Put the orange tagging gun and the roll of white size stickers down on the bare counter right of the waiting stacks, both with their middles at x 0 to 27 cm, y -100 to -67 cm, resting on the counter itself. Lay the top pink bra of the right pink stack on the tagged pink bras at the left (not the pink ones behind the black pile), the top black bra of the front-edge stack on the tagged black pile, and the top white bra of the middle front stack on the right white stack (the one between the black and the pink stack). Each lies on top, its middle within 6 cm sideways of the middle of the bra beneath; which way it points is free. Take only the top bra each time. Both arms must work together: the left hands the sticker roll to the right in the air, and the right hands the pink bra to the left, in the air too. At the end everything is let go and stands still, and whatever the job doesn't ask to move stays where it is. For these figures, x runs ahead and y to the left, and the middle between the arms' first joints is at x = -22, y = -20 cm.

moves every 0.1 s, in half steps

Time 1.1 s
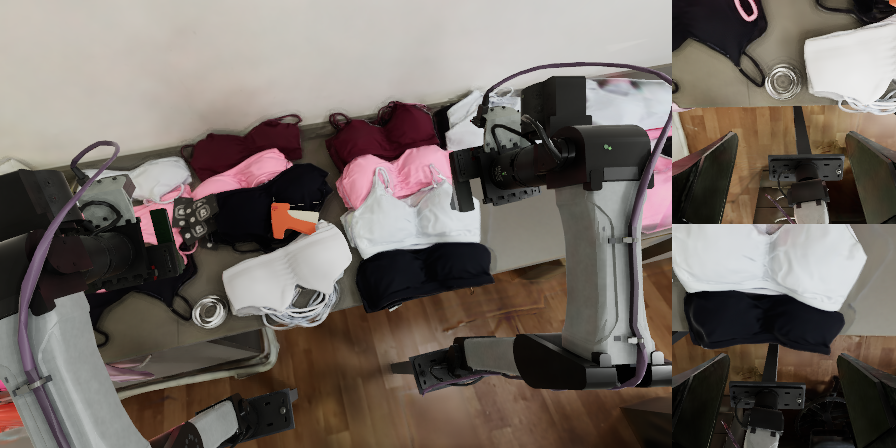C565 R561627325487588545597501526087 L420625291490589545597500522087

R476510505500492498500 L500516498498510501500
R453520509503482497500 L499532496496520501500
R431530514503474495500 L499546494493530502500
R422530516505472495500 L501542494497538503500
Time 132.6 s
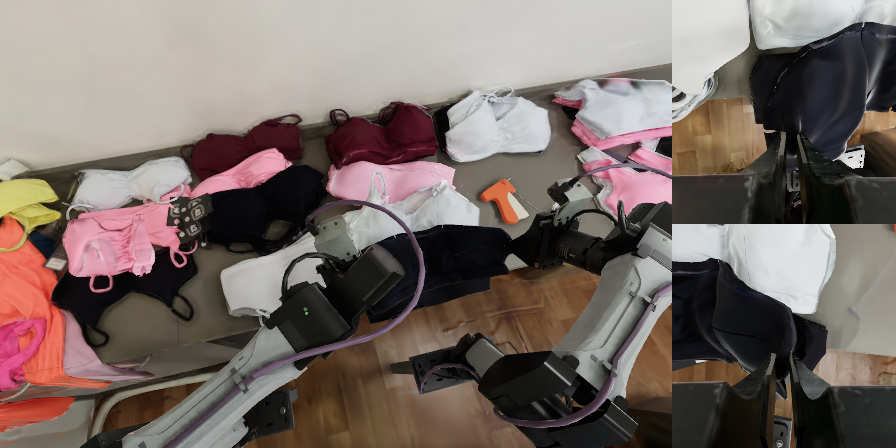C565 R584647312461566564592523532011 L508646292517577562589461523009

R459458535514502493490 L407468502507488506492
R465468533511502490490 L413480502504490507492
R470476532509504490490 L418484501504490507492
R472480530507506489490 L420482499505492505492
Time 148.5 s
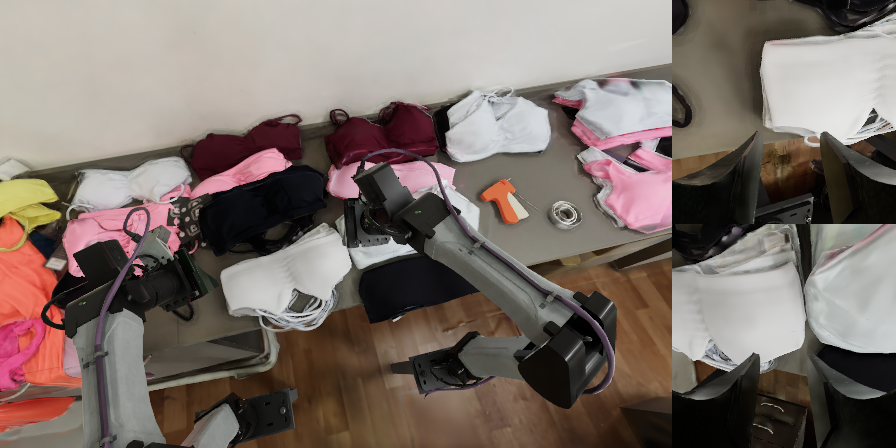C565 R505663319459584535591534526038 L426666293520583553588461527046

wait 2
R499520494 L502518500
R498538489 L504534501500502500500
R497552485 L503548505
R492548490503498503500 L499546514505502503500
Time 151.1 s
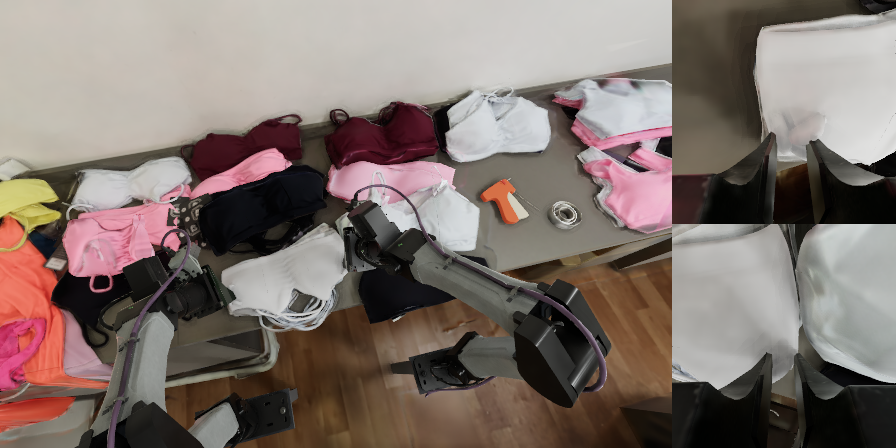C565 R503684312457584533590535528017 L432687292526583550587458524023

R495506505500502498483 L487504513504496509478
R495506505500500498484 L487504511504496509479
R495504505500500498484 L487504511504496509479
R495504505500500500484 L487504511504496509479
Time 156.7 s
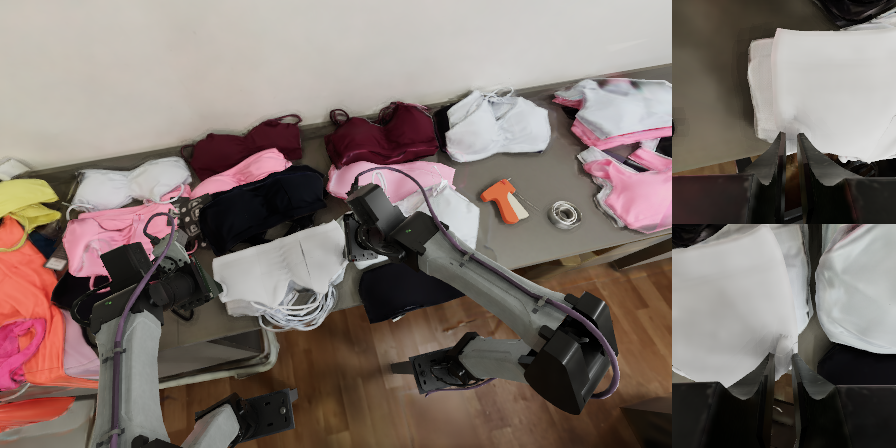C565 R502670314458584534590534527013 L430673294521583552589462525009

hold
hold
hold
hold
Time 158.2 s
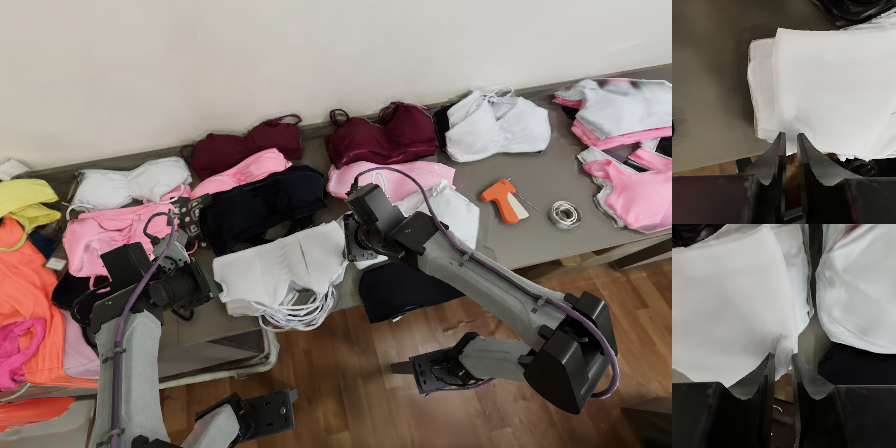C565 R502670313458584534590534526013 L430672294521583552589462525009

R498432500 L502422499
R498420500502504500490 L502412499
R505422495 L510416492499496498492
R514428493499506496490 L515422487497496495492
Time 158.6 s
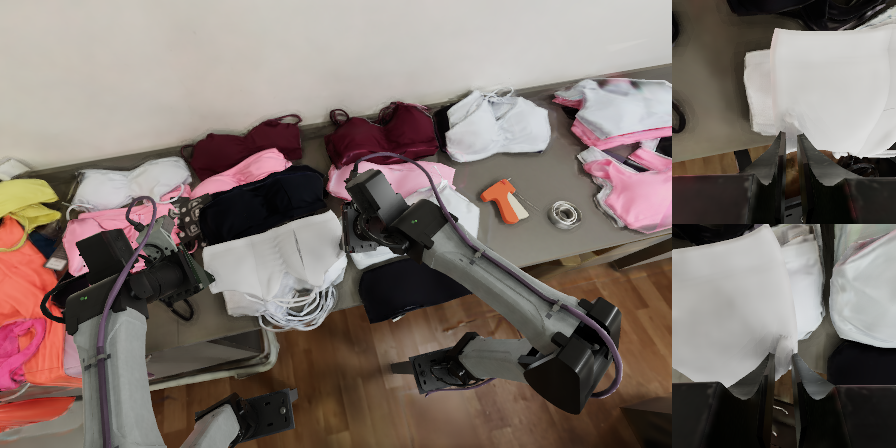C565 R500658315456582536589536527013 L429659296520581555590463523009

R528432496499506494490 L529426492495496495492
R537434501499508494490 L535426498495496495492
R553444509499510494490 L550438508495496497492
R569454514499510494490 L554454513493496496492
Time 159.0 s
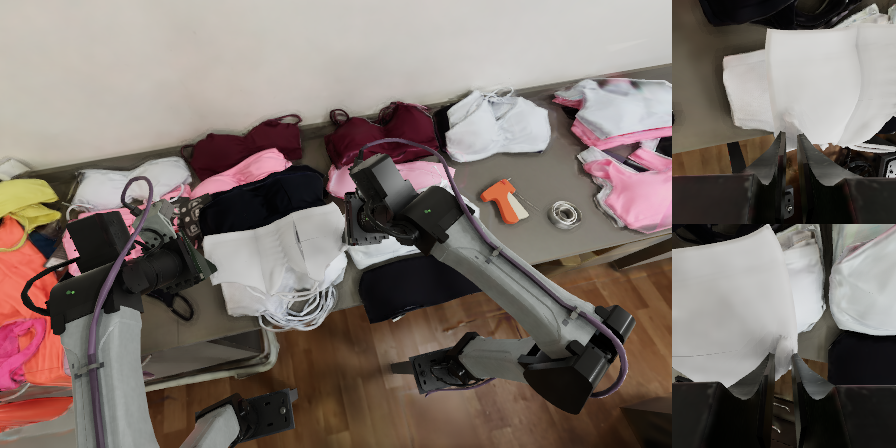C565 R501650315457582537590536526013 L434649298521580556590462521009

R578468517501508494490 L559476518491494496492
R580470519503506497490 L556488522491492496492
R577466521506504501490 L553500527490490498492
R579464523507504504490 L551504535492490500492
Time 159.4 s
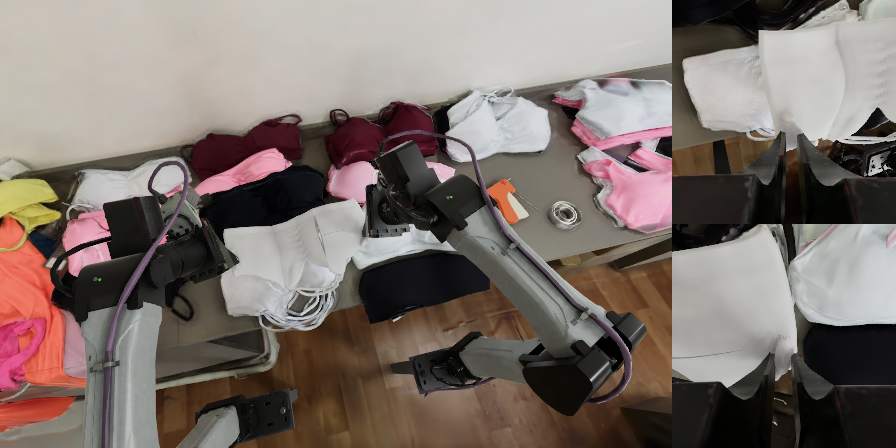C565 R514650319461585536592533521013 L447645302524581554590461518009

R580466527509504504490 L549502543496490501492
R581468530511506505490 L550502547497492503492
R579470529512506503490 L550500547499492504492
R579472529512504503490 L550500549499492504492
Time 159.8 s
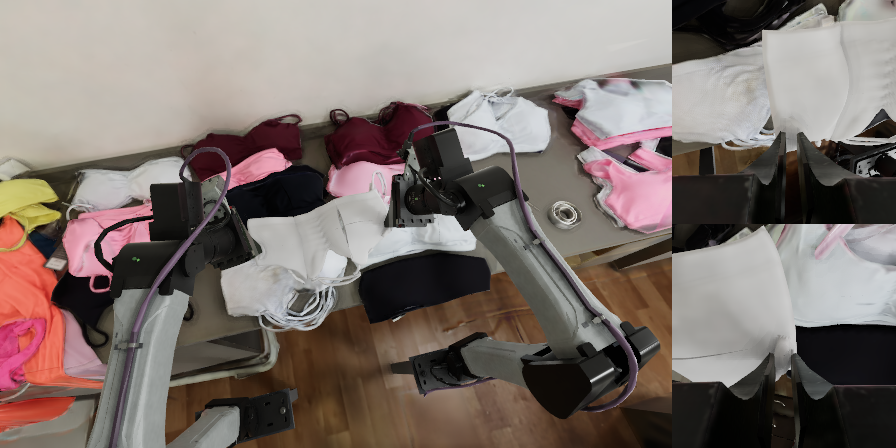C565 R525648324462585537592534519012 L458644308525581553590461517009

R578474527512504503490 L550502549499492504492
R579474529512504503490 L550502549501492504492
R579474529512504503490 L552502549501492504492
R579472529510504502490 L553502552501492504492
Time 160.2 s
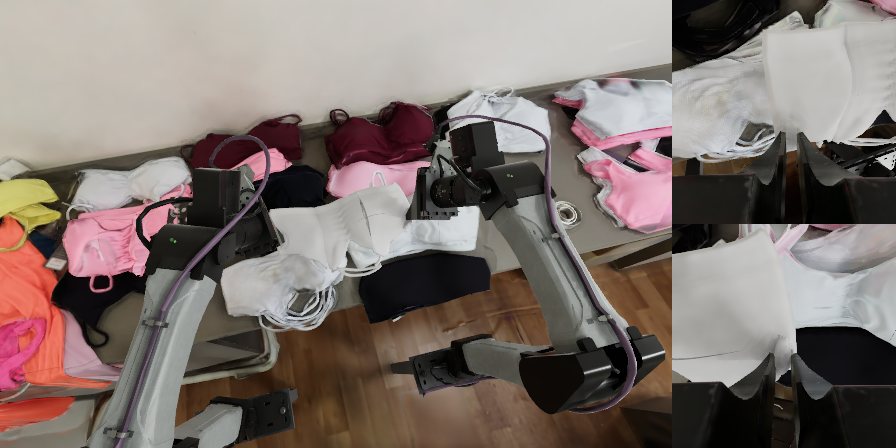C565 R538648328462584539592535516012 L469644313526581553591461516009

R579472531510504500490 L555500554501494504492
R578472535510504500490 L557502555501494504492
R580476536510502500490 L559502555501494504492
R584478537508504500490 L561504556501494504492
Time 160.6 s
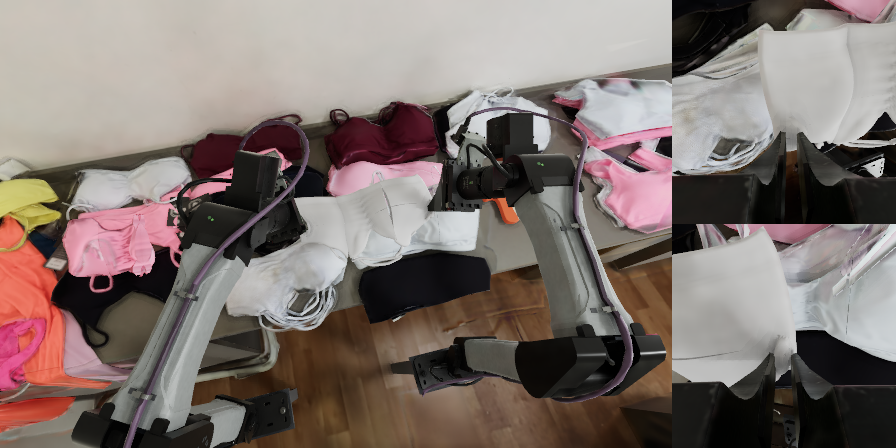C565 R548647332463583542593535514012 L479644319527580553591460514009

R584478537508504500490 L561504556503494505492
R584478537508502500490 L561506556502494507492
R580478534508502500490 L557506553501494506492
R577478531508502500490 L553508552501494506492
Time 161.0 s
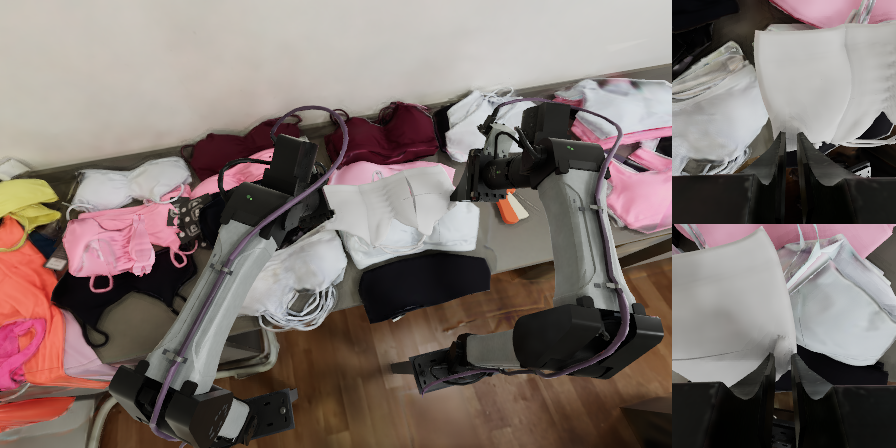C565 R561646338463582544593535512012 L492643327528579555591460511009

R570480527508502500490 L545512546499494506492
R567480522506502501490 L540516540498492508492
R563484519 L537518536496492509492
R562484517504502501490 L535518535496492509492
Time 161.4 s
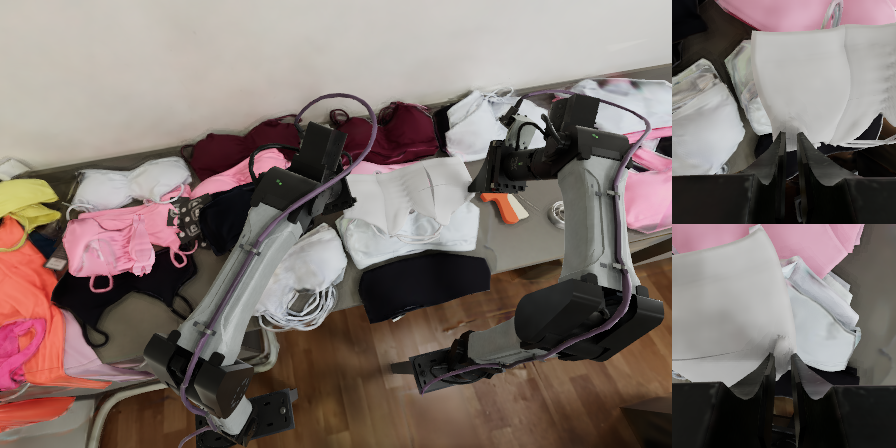C565 R572646344464580547593535512012 L504642334530577556591459509009

R561498519502502500490 L534532537494494509492
R563510521500504500490 L534546539494494509492
R550536522498502500490 L520574538489494510492
R536558521496500499490 L508596535489494510492
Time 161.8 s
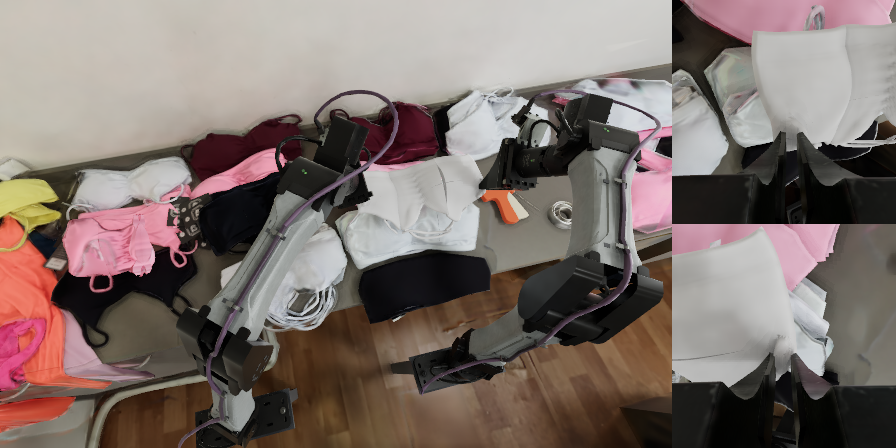C565 R580650348464581546593536510012 L510646338530579554591459509009

R523546514 L497582530492494508492
R519552515499500498490 L491582529494496507492
R517552516 L491580529495496505492
R515554514501500496490 L492584527495498505492
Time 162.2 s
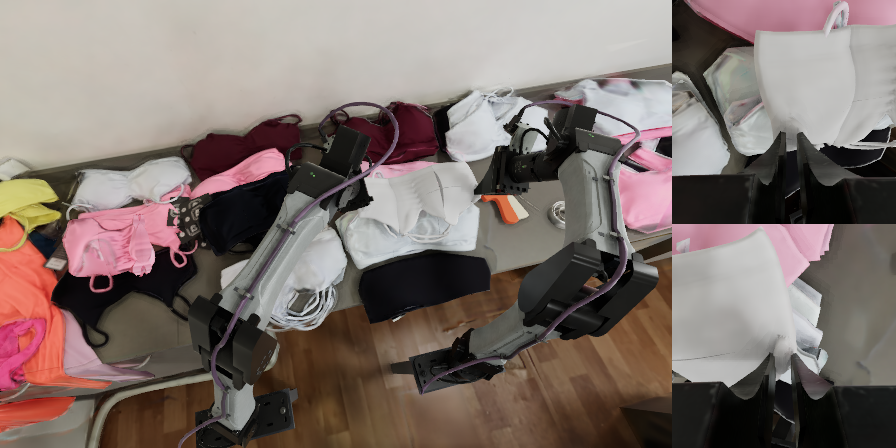C565 R580658349463582543592537510012 L511655339529581552591461510009

R518540512 L490570524497498505492
R520532511 L489564522
R519528509503502495490 L487558520497498503492
R517530506 L488558516495498505492
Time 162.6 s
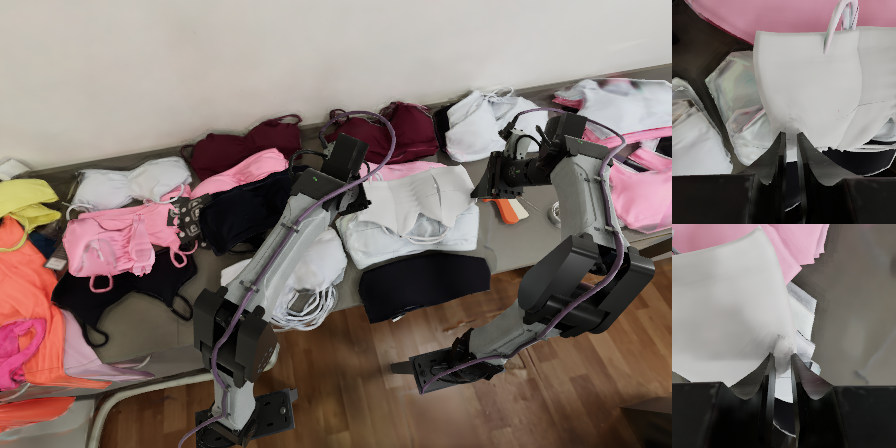C565 R581663350463582543592537510012 L511660341528581551591461511009

R516528504499502496490 L491554512495500505492
R514526501 L493554511495500505492
R515526499 L493556511495502505492
R515524499 L493552511495502505492
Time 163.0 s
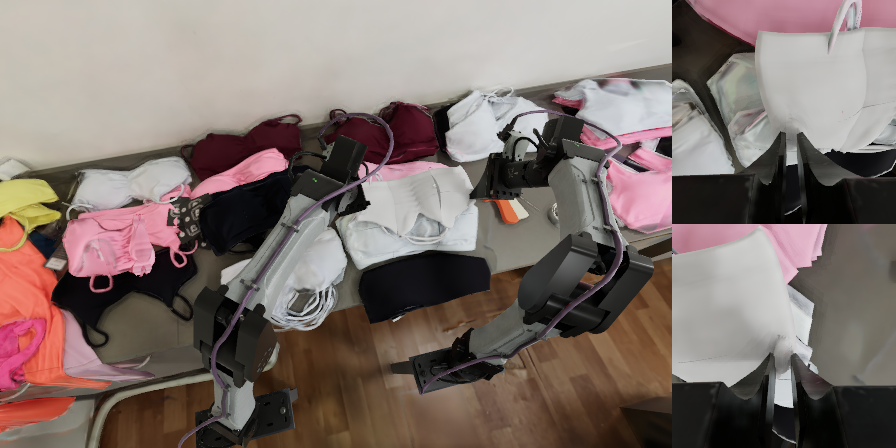C565 R581665350463582544593536511012 L510662341528581551591461512009

R513520497 L496548509495502505492
R517518498497502497514 L492546508495502503514
R521518499 L488548507495502505507
R525518498495502497516 L484546506495502505520
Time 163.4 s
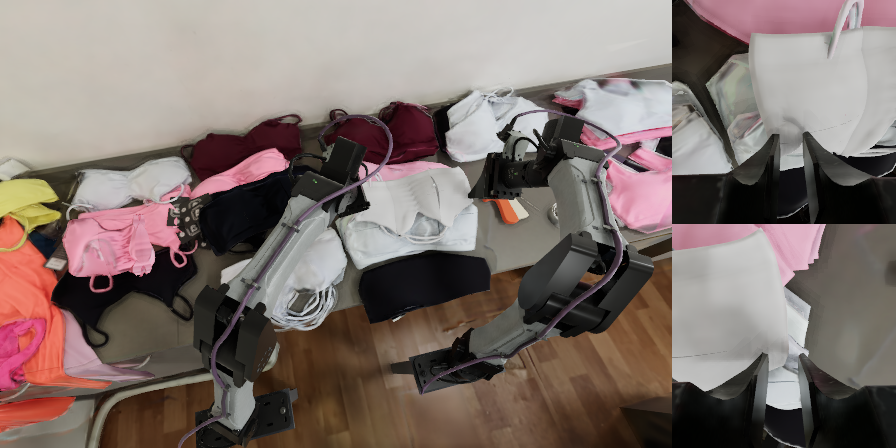C565 R582666351463582545593535512025 L510663341528581551591461512019

R524516495494504501506 L478540505495500505512
R522514495494504501500 L478538505495500505509
R517508496494506501500 L478534505494500507500
R515506495494506501500 L483528504496500507500
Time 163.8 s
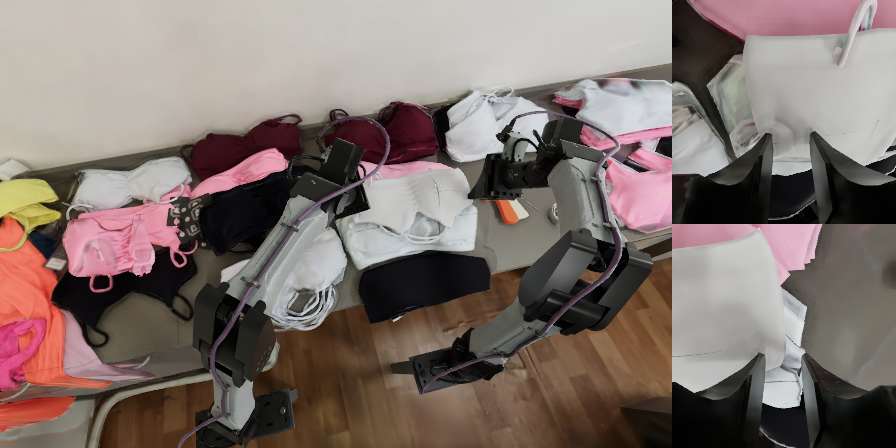C565 R582667351463582544593535513029 L510665341529581551591460512029

R515504495496506501500 L483528504496500507500
R515504497496506501500 L483528504496500507500
R513504497496506499500 L483528504496500507500
R513502497496504499500 L483528504496500507500
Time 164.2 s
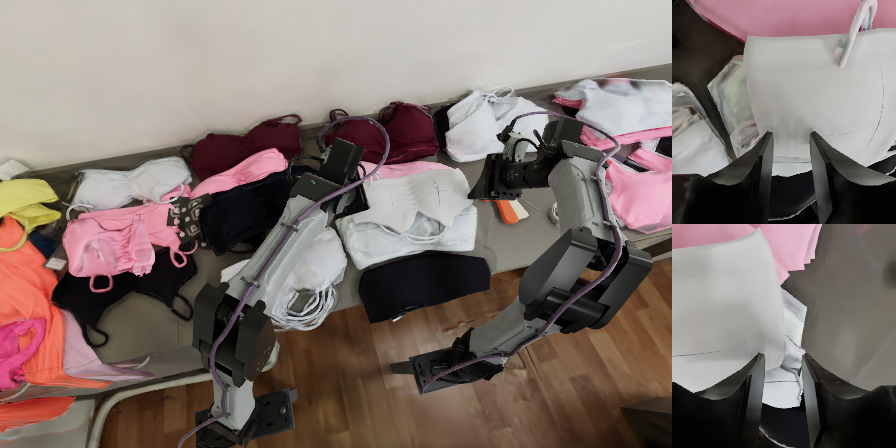C565 R583667351462582544592536513029 L510665342529581551591460512029

R511502496497504497500 L485526503496500507500
R511502496 L487524501497500505500
R511502496 L492522498495500505500
R511502496 L495518497
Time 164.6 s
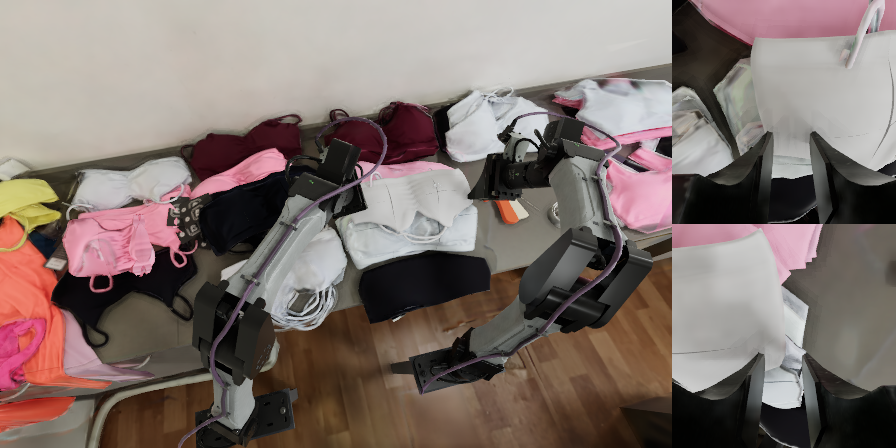C565 R582667351462582543592537512030 L509666342528581551591461511029

R509502498 L497514497
R511502498 L497510495
R510502500 L497508495
R510502500 L497506495
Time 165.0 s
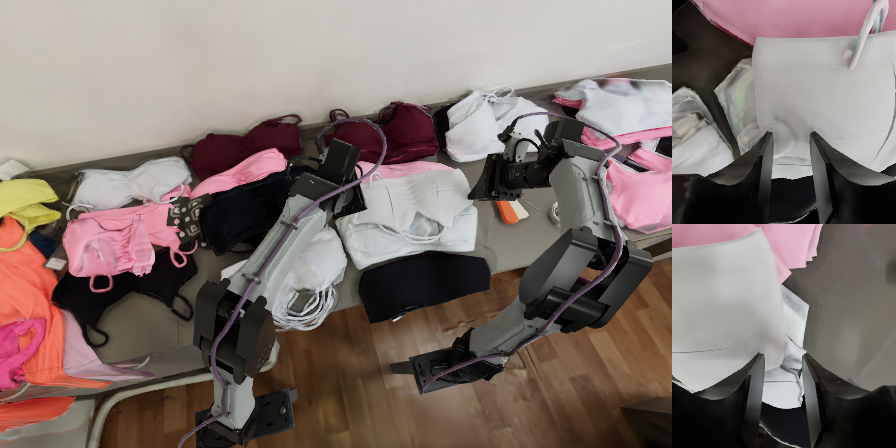C565 R582667351461582543592537512030 L508667343528582550592461512029

R508502500 L497506495
R508502500 L497506495
R508502500 L497504495
R506502499 L497504495
R506502499 L499502496
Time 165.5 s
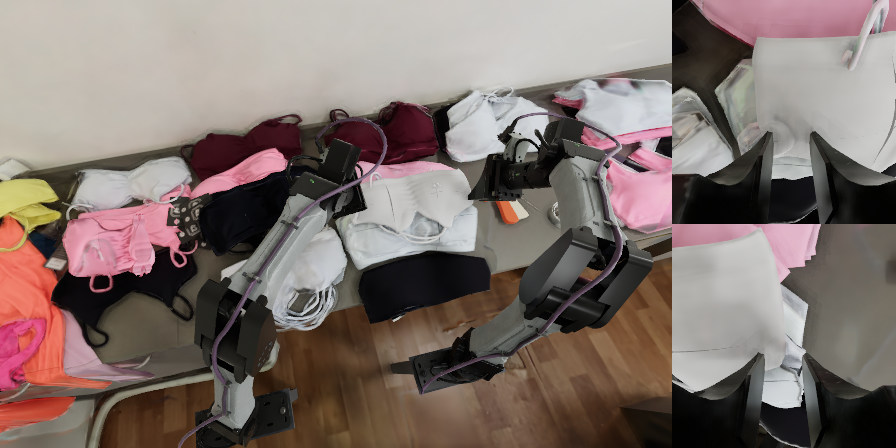C565 R583667351462582543592537511030 L508667343528582550592462512029

R506502499 L499502496
R504502499 L499502496
R504502499 L499502498
R504500499 L499502498
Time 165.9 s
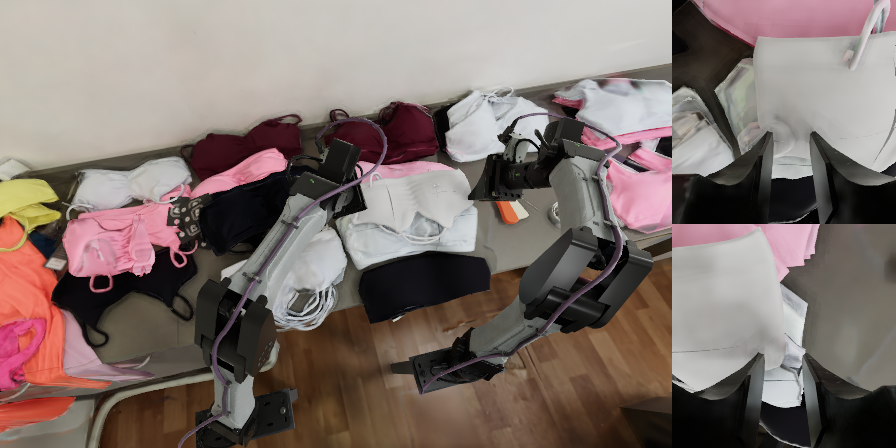C565 R583667350462582543592537511030 L508667343528582550592462512029

R504500499 L499502498
R504500499
hold
hold
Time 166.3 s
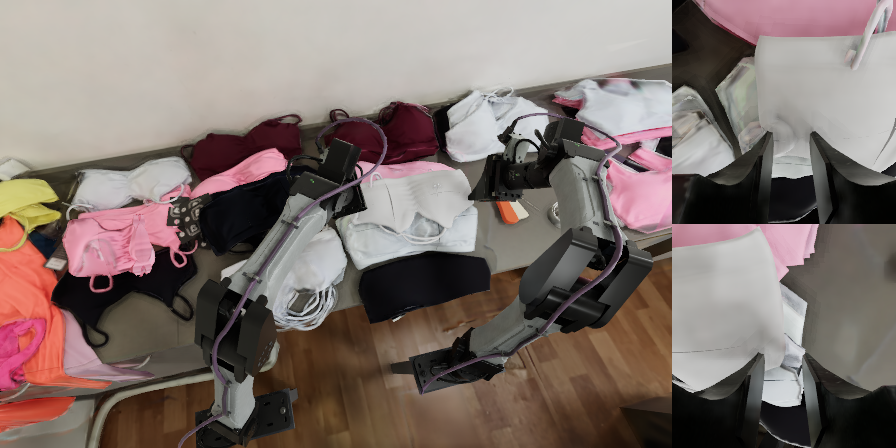C565 R583667350462582542592537511030 L508667342528582549592462512029

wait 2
R508480502 L496486499
R512460503 L494470501
R516442502 L492458500
R510436502 L491446502
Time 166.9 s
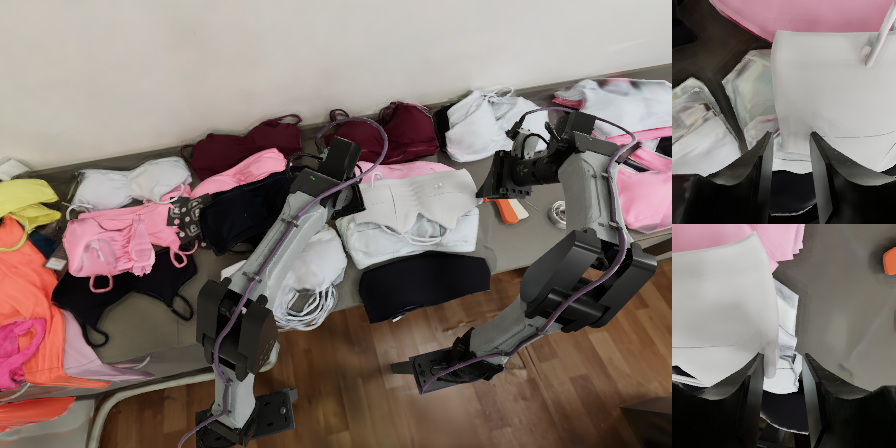C565 R586663350466584542594534508030 L507667341525585547593465513029

R493438478500492500500 L489432502507502496500
R463440448493488502500 L489416504510502492500
R439456422487484503507 L488402499513502489509
R429456409490482500507 L488392491515502487509
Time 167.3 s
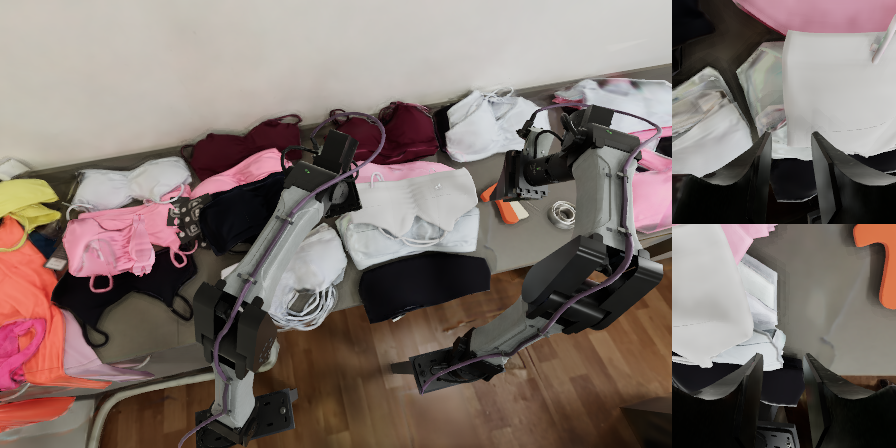C565 R592658344475590537597525505034 L503664339522587544594469515035

R433456428498484501505 L496400493518502486506
R426468425497482503505 L497390487520502484507
R424480422493480502500 L498374483525502481507
R428488433492482506500 L499376487527502480505
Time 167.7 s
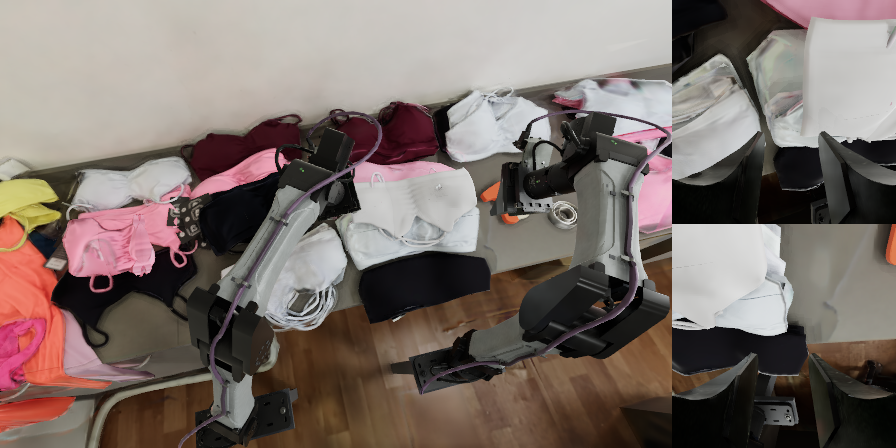C565 R589655332481593532598518507041 L501660336521588543594470515044

R426488431495482505500 L496374483527502480509
R427490427495484503500 L493384478525502481508
R431494438497484505500 L496402481521502482505
R431494438497484505506 L495400476521504482509
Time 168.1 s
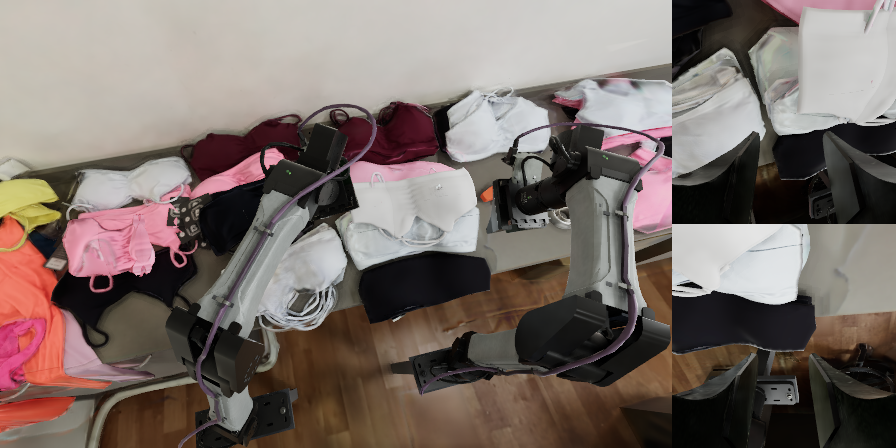C565 R585655322486595526599512509042 L499653334522586546594468515053

R431502434497486505506 L492394471521504482509
R426514425493484504505 L487384462521504482515
R424514422493486504500 L484374457523504481510
R427518429495488505500 L492390465523504481506
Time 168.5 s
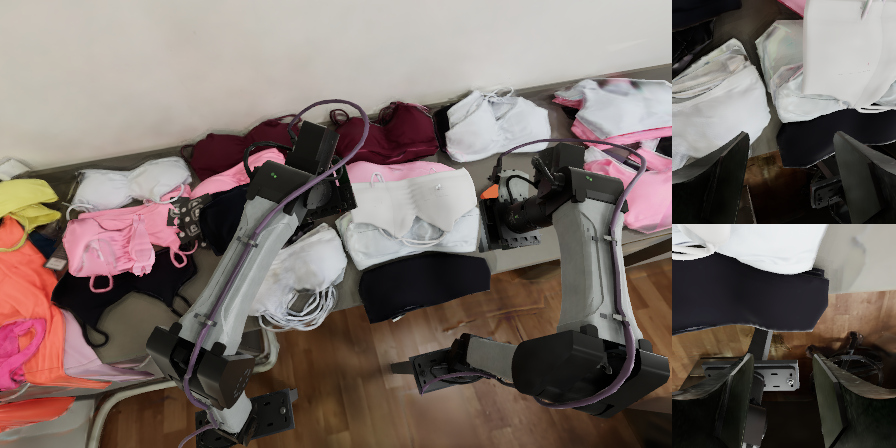C565 R581657313489597521599508514048 L496646330522585547594468515068

R428524429494490507500 L501410478521504482500
R430530434494492507500 L509430488518504484500
R432534439496494507500 L512442493516504483500
R433538443498496508500 L514442495516504483500
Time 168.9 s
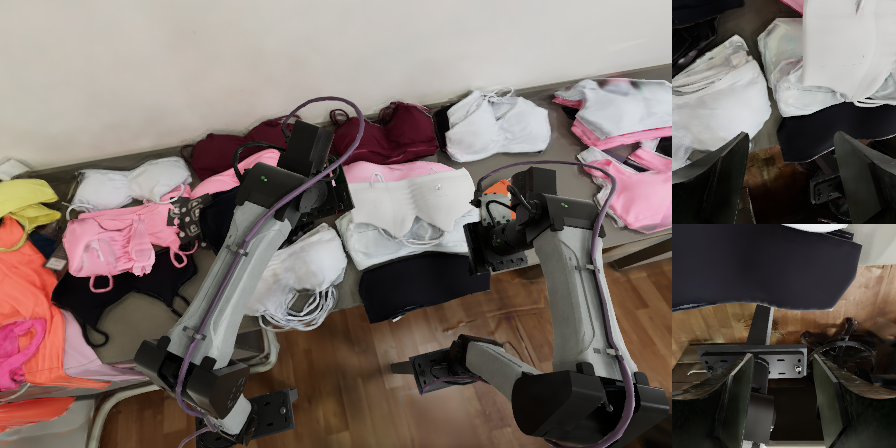C565 R575663300494599514598503518048 L494642328522584549593467514069

R434540447500496508500 L513440497516504483500
R436542452500496508500 L515440499516504483500
R436542452500496508500 L512446501516504485500
R436544452500498508500 L511460507513502489500
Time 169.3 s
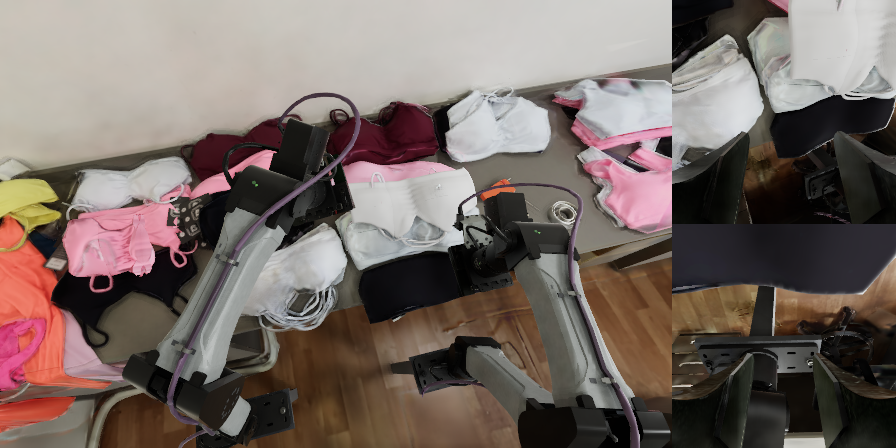C565 R570669292498599510598500521048 L495638326527582551592463511069

R437544452500500508500 L508478510508500492500
R439546455502500509500 L506494510
R443548455500502510500 L502500509
R448556461500502510500 L501502504
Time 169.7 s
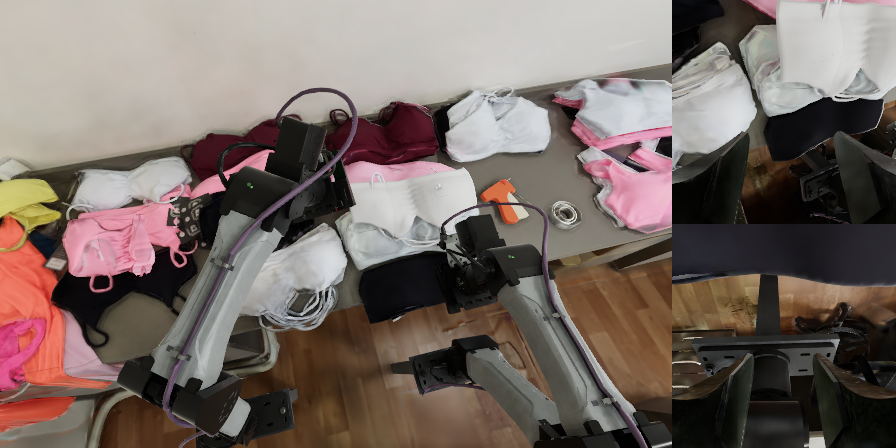C565 R565678283502600508597496524048 L496635327530578554591459509069

R450562467499502512500 L501504504
R456566479501502513500 L501504502
R459562490505504515500 L500504502
R461554499506504518500 L500504502
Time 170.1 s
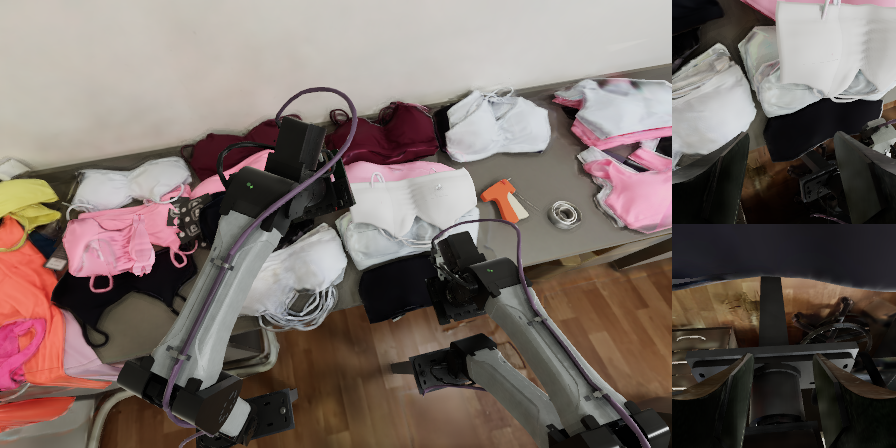C565 R564688279505600506597494523048 L496635327530578555591459509069

R462544503506502518500 L500504502
R462536503506498518500 L500504502
R463532501504498517500 L500504502
R464530497500496516500 L500504502
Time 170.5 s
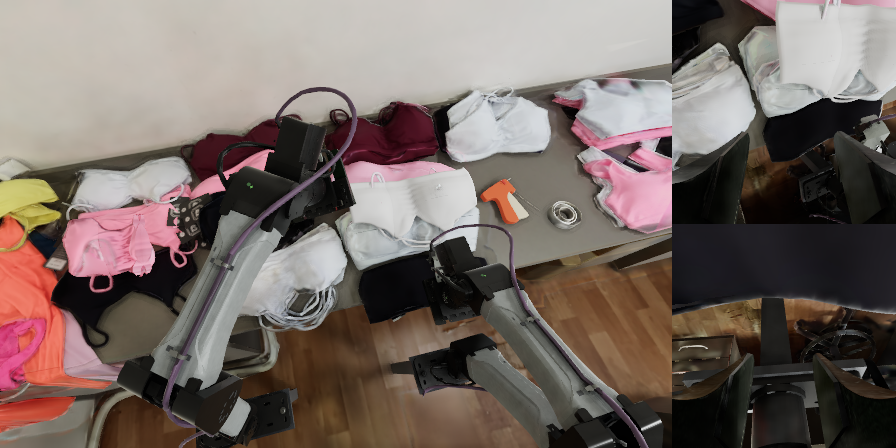C565 R563692281505599509598493521048 L496635327530578555591459509069

R465528494498496516500 L500504502
R466526494498496518500 L500504502
R467526492498496518500 L500504502
R467524492498496518500 L500504502
